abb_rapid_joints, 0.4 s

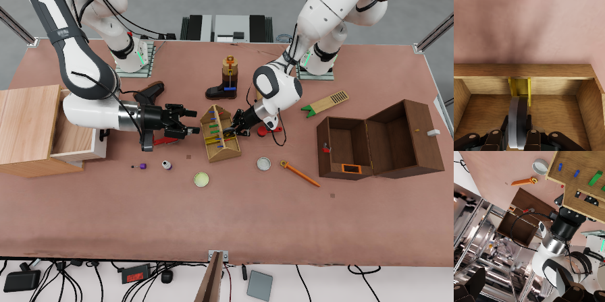R joints 15 16 10 -110 83 118 32, 539 -66 354, -8 94 -32, -88 -21 -42, 88. L joints -24 28 -23 -121 -91 168 -59, 444 50 90, 13 -63 -76, 97 23 -3, 22. Camera 836 32 936, -32 -1 -95, -2 100 0
T_ROB_R: MoveAbsJ [14.8,15.9,9.5,-109.6,82.7,117.7,31.8], vmax, fine, tool0;
T_ROB_R: g_MoveTo 88.1;
T_ROB_L: MoveAbsJ [-24.1,28.2,-22.9,-120.6,-90.9,167.5,-58.6], vmax, fine, tool0;
T_ROB_L: g_MoveTo 22.4;

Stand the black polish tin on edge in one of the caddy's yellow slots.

T_ROB_R: g_MoveTo 88.8;
T_ROB_L: MoveAbsJ [-24.1,28.6,-23.0,-120.5,-91.7,167.8,-57.5], vmax, fine, tool0;
T_ROB_L: g_MoveTo 0.3;
